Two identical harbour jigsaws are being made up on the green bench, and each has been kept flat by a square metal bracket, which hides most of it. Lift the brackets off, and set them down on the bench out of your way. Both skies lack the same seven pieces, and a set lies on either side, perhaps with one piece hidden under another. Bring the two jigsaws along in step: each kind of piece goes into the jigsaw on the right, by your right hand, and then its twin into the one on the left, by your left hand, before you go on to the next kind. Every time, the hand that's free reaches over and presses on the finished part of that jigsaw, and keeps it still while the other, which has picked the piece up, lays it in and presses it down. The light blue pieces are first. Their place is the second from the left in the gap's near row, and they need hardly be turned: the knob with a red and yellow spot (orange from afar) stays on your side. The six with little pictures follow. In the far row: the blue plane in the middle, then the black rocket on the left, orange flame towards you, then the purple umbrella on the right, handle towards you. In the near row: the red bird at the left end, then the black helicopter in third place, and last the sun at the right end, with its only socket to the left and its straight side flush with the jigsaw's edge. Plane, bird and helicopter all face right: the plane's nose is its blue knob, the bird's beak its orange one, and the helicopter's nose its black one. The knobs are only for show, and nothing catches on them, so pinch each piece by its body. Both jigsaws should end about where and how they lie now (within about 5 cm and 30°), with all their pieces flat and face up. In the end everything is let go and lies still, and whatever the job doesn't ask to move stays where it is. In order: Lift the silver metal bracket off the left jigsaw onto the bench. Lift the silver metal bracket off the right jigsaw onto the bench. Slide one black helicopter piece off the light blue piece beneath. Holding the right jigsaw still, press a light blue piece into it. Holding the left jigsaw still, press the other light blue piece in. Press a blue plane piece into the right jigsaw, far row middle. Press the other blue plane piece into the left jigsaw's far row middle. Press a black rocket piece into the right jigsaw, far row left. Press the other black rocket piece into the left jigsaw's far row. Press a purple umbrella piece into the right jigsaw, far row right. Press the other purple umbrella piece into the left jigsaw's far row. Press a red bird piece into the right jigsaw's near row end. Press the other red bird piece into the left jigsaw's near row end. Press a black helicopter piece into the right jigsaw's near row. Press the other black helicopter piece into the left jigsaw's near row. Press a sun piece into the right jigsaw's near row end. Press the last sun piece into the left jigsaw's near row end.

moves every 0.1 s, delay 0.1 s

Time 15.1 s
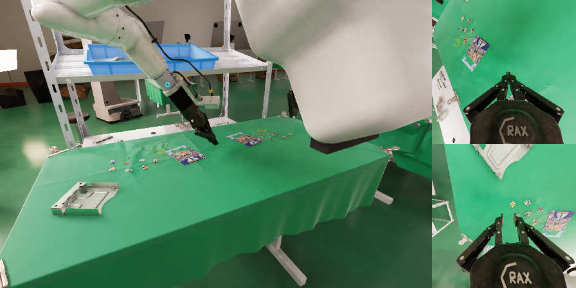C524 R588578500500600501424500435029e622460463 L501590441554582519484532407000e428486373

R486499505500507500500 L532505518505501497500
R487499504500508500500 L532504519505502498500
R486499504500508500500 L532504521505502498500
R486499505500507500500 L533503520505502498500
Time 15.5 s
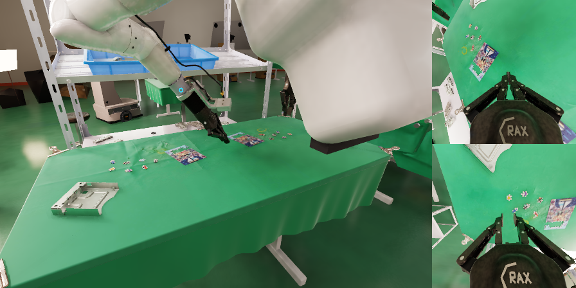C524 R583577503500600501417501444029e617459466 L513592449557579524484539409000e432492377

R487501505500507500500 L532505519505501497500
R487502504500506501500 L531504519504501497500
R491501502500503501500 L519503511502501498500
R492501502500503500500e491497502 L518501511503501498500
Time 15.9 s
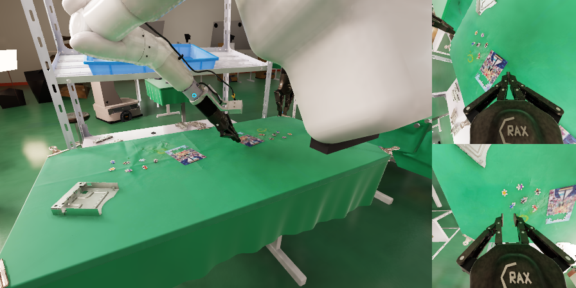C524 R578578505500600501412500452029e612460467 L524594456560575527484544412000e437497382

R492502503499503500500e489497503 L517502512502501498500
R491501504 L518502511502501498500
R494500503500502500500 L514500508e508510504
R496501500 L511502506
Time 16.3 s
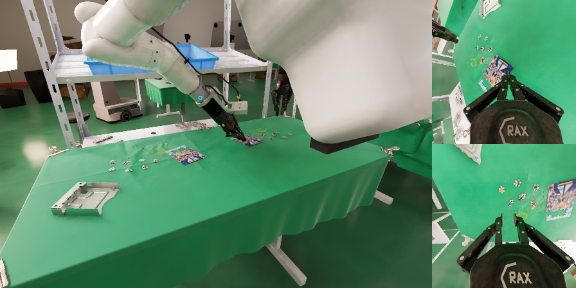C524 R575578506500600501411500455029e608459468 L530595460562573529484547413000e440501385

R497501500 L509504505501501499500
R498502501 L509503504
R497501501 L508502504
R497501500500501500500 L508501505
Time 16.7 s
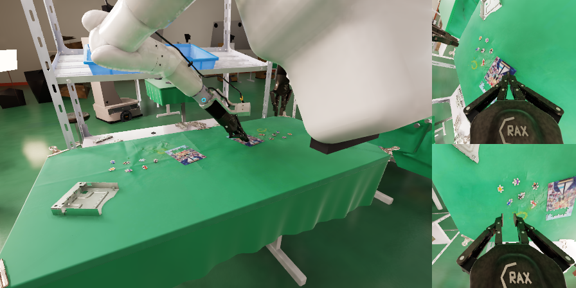C524 R574579506500600501410500456029e607460469 L533597462562572529484548414000e443504386

R497501500 L507501505
R497501500 L507501504501500499500
L505501503
L502501502
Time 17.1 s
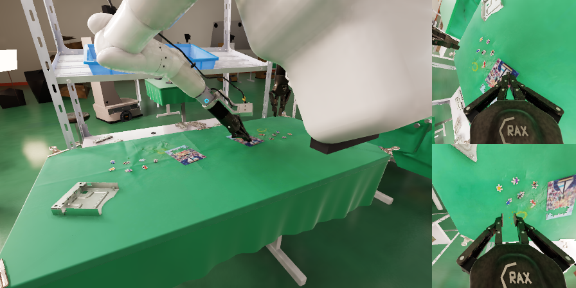C524 R573579507500600501410501456029e606460469 L536597463563572529484549414000e444505388

L500499502
L500499501
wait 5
R499505496500508501500
R497511491500515501500
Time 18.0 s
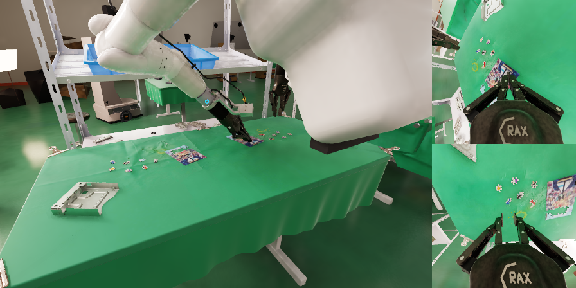C524 R573579506500600501409500459029e606460469 L536597464563572530484549414000e445505388

R498515487500517500500
R497515488500517499500
R497515488500517499500
R496515487500518500500
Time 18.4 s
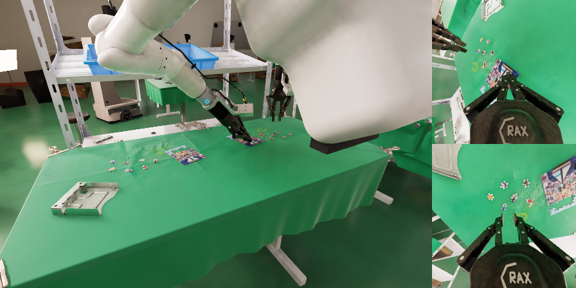C524 R571585502500600501401500485029e608462468 L536597464563572530484549414000e445505387

R496515486500517500500
R498513488500514500500
R498509491500510499500
R499506493500507499500
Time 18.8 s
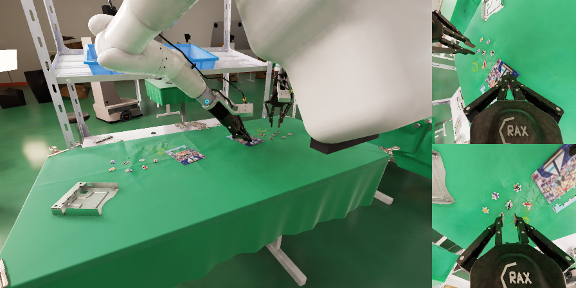C524 R570590497500600501400500509029e608463468 L536597464563572530484549414000e445505387

R497505493500505500500
R498504492500505500500
R499503493500504500500
R499503494501504500500
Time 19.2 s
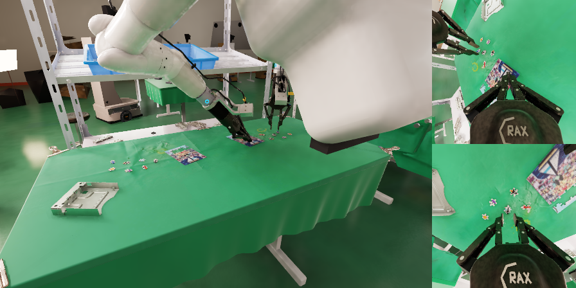C524 R569592494500600501402500518029e608463469 L536597464563572530484549414000e445505387

R499503495501504500500
R500502496500502500500
hold
hold
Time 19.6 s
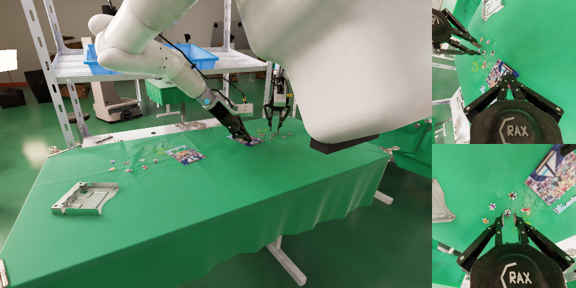C524 R568593492500600501403500522029e608464468 L536597464563572530484549414000e445505387

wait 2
R501504500
R500507499500501500500
R501508500
R500508501
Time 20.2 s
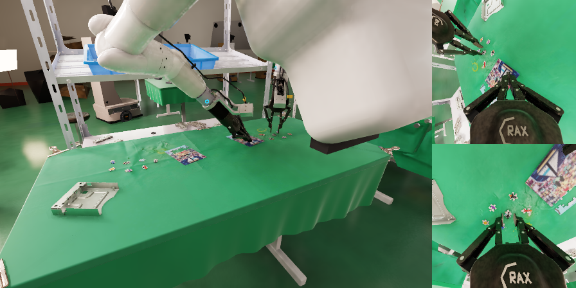C524 R569595491500600501403500523029e608464468 L536597464563572530484549414000e445505387

R501506501
R500504500
R500504501
R500503501500500499488
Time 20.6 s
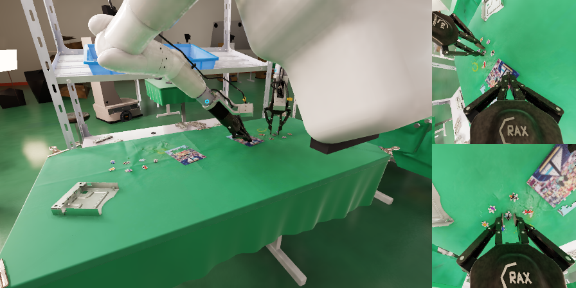C524 R569597491500600501403499524029e608466469 L536597464563572530484549414000e445505387

R500501501500500499488
R499500500500500500484
R500499500500500500491
R500499500500500500494
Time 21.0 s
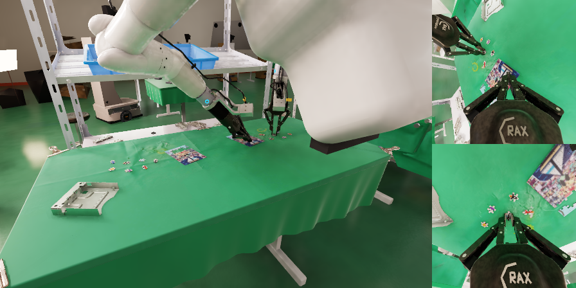C524 R569597492500600501403500524014e607466469 L536597464563572530484549414000e445505387

hold
hold
hold
R498495504500500500507 L500501500
R496490507 L500503500
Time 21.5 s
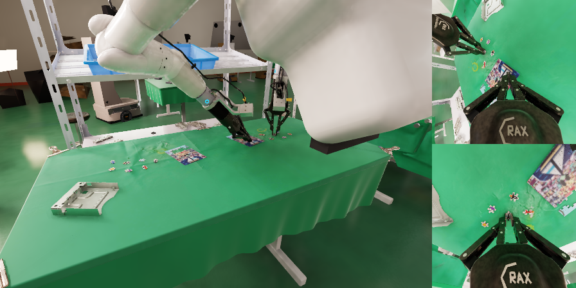C524 R569597492500600501403500524013e607466469 L536597464563572530484549414000e445505387

R493492513 L500504501
R492498515 L501503501
R493501512 L502501500
R495502509
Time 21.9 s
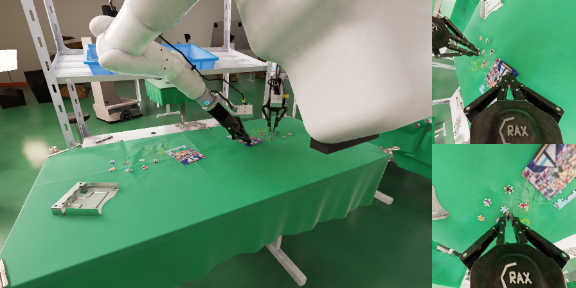C524 R566595497500600501403500524013e604466469 L536599464563572530484549414000e445506387

R496502508 L501501500
R496502507
R497502504
R498504502 L501501499
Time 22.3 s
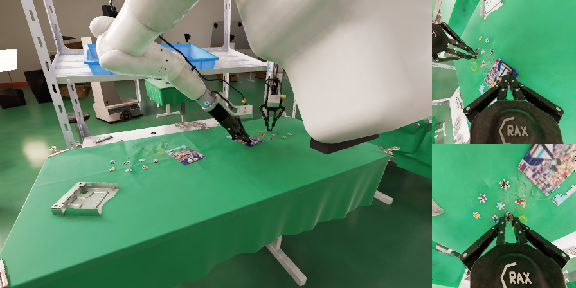C524 R565595500500600501403500524013e600467470 L536599464563572530484549414000e445506387

R499507501
R499508501
R499505501
R499502501
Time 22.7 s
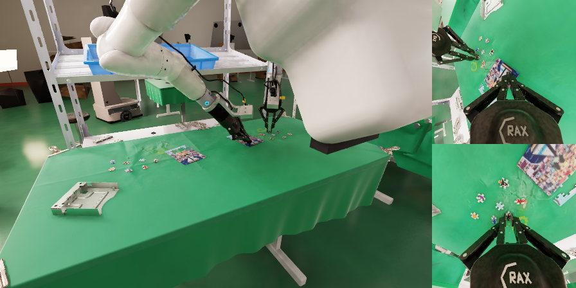C524 R565597500501600501403500524013e599469470 L536599464563572530485549414000e445506387

hold
hold
hold
hold
R499500500500500500514
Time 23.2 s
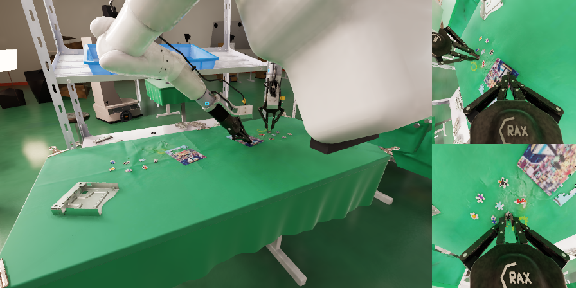C524 R564598500501600501403500524013e599469470 L536599464563572530485549414000e445506387

R500500500500500500513
R500499500500500500510
R500498500
R500491500
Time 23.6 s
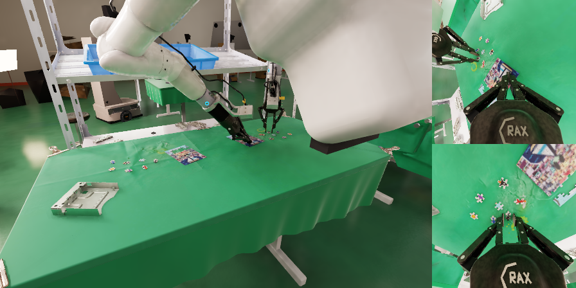C524 R564598500500600501403500524025e599469470 L536599464563572530485549414000e445506387

R501485500
R501482500
R501482500
R500489500
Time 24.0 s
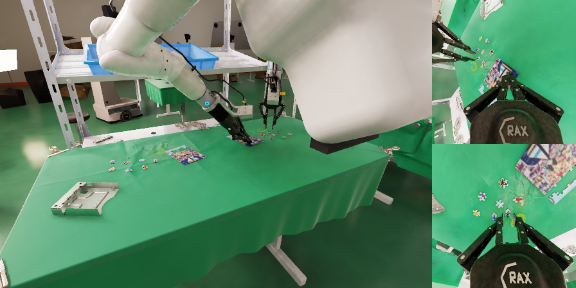C524 R564592500500600501403500524025e600466470 L536599464563572530485549414000e445506387

R500496500
hold
hold
hold
hold
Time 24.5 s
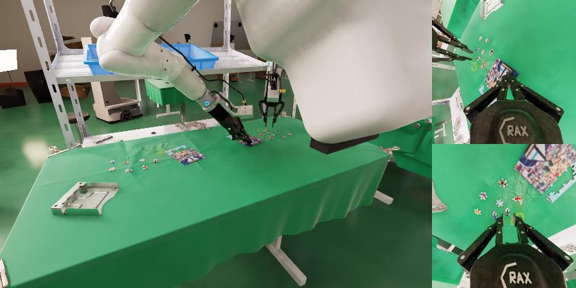C524 R564590501500600501403500524025e600464470 L536599464563572530485549414000e445506387

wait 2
R502501497500493500500
R503503495500487500500
R504505495501484500500
R504506494501482500500
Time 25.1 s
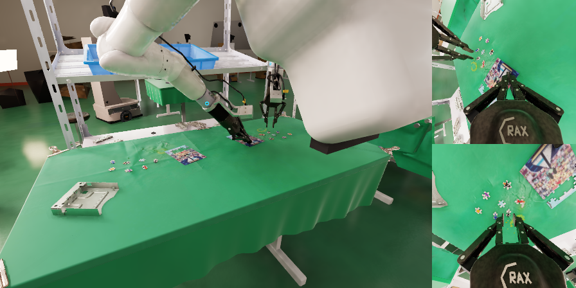C524 R565591499500600501401500512025e602464470 L536599464563572530485549414000e445506387

R505506493500481500500
R504506494500482500500
R504506494500482500500
R503505494500482500500
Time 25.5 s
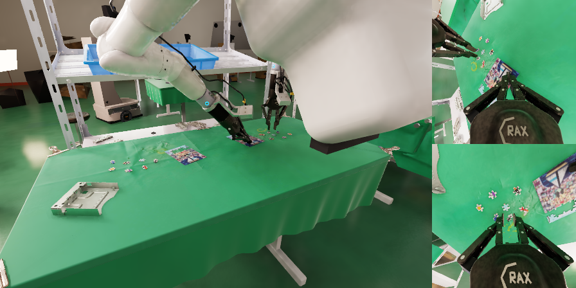C524 R566593496500600501401500485025e605465469 L536599464563572530485549414000e445506387

R502503497500490500500
R501503497500491500500
R501504496500488500500
R502504496500489500500
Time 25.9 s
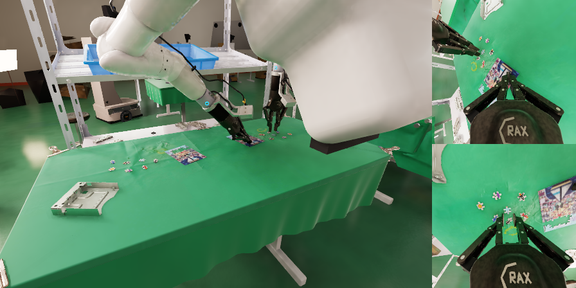C524 R567594494500600501406500467025e606466469 L536599464563572530485549414000e445506387

R502504496500488501500
R503504496501486501500
R503504497501491500500
R501502499500496500500
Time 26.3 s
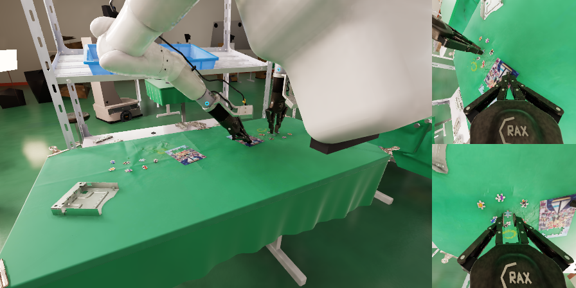C524 R567596492499600501413500451025e608466469 L536599464563572530485549414000e445506387

hold
hold
hold
hold
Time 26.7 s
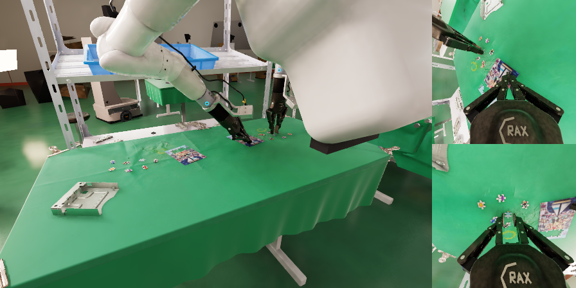C524 R568596492499600501414500449025e608466468 L536599464563572530485549414000e445506387

R500503500
R500505500
R500505501
R500504502
R500503501
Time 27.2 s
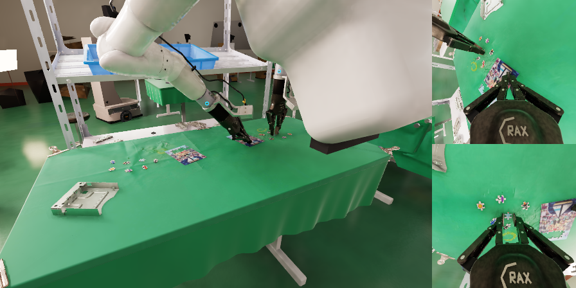C524 R568597491499600501414500449025e608467468 L536599464563572530485549414000e445506387

R500502501
R499501501500500500489
R499500501500500500489
R499500501500500500492
